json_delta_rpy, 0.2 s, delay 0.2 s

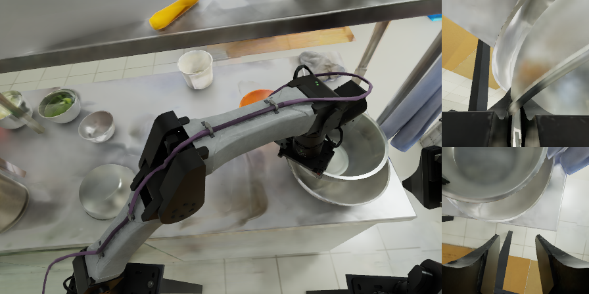R 192 -315 256, 68 18 -71, 26 -97 0, 43. L 248 -158 167, 5 -10 -99, 80 -59 10, 4. Camera -5 -8 708, 51 13 -85, 6 -99 -12

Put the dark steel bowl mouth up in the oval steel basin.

{"left": {"position": {"x": -0.4, "y": -0.6, "z": -20.9}, "rotation": {"roll": 0.2, "pitch": 0.8, "yaw": 0.1}, "grip": 0.00}}
